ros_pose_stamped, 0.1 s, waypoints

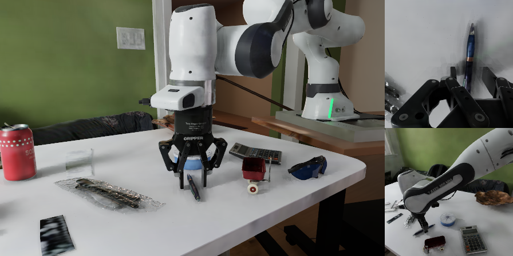R 643 429 14, 0 -7 -100, -100 7 0, 45. Camera 769 948 239, -23 -95 -20, -97 24 0
pose: {position: {x: 0.6432, y: 0.4288, z: 0.0140}, orientation: {x: 0.681, y: -0.731, z: 0.026, w: 0.027}}
gripper: {position: 0.0448}

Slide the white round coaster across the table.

pose: {position: {x: 0.6422, y: 0.4312, z: 0.0153}, orientation: {x: 0.683, y: -0.729, z: 0.021, w: 0.026}}
gripper: {position: 0.0453}
